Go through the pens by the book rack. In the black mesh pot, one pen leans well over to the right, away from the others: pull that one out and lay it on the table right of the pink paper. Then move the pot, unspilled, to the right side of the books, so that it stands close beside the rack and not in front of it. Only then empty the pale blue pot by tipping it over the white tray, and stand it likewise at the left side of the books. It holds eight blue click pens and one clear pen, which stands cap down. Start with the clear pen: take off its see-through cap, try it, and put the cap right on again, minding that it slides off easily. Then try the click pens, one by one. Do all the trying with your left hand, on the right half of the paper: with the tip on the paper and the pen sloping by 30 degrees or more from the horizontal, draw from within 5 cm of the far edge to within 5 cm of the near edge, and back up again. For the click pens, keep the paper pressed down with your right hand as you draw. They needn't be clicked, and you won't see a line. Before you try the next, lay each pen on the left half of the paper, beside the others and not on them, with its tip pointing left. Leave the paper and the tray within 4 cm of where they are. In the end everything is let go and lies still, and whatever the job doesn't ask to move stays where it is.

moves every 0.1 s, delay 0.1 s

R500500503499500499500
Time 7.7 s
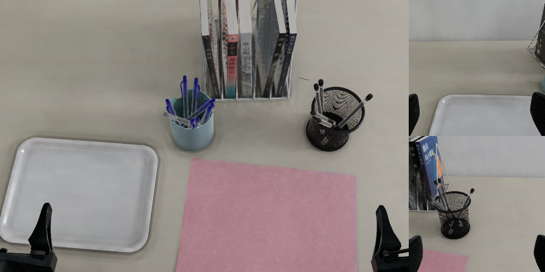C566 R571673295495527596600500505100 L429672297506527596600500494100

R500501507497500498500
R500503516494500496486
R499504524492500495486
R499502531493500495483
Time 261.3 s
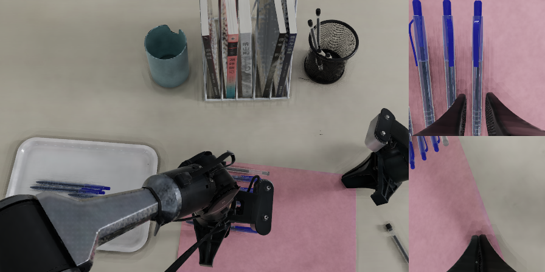C566 R559716318430571495541545580000 L501715299504600501486502401017

R502505499 L498506496
R503505499 L499504498
R503505499 L498495499
R502504499 L497488500
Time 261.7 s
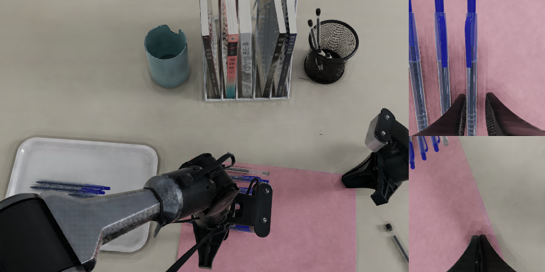C566 R559716318430571495541545580000 L500716298503600500486500401017

R502504499 L484480503500501501504
R503505499 L472473507500502502500
R503505499 L461475508499503503511
R503505499 L456480508499503504509
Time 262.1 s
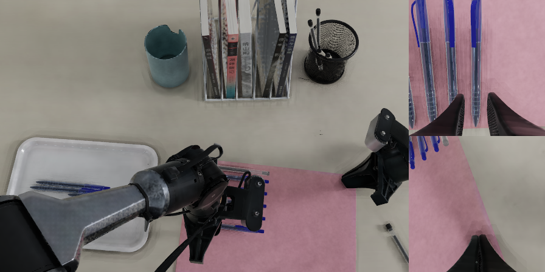C566 R559716318430571495541545580000 L496711300503600500485501401023

R502505499 L455484508499503504500
R502505499 L467488505499503503500
R503505499 L467488506499503503509
R502504499 L463487507499502503509
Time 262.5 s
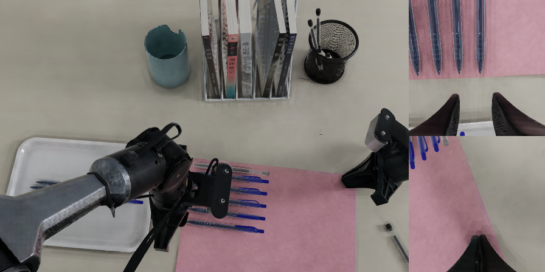C566 R559716318430571495541545580000 L484707303501600499484499401031

R502504499 L457486508499502503505
R502505499 L466489506
R503505499 L466489505500501502509
R503505499 L462488506500500502509
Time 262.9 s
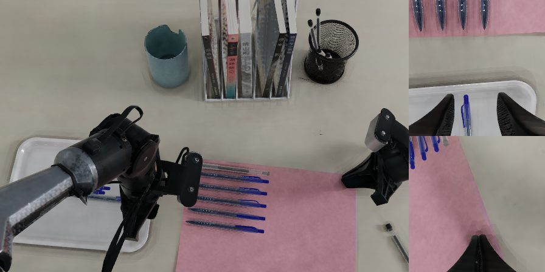C566 R559716318430571495541545580000 L473704306500600498483498401040

R502504499 L457486507
R503504499 L466488505
R503505499 L467488505500500502509
R502505499 L463488506500499502509
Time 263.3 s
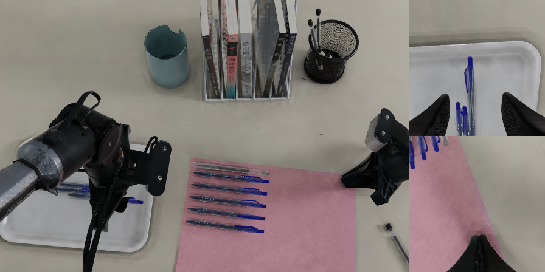C566 R559716318430571495541545580000 L462700309500600499485499401049

R503505499 L457487507
R503505499 L466489504500500502500
R502504499 L469489502500500502508
R502504499 L471490502500499502508
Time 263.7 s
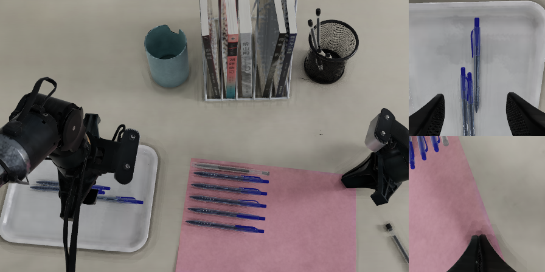C566 R559716318430571495541545580000 L450697313500600500487500401057

R503505499 L471490502
R503505499 L474491502500500501500
R503505499 L478491502501500501500
R502505499 L483492501
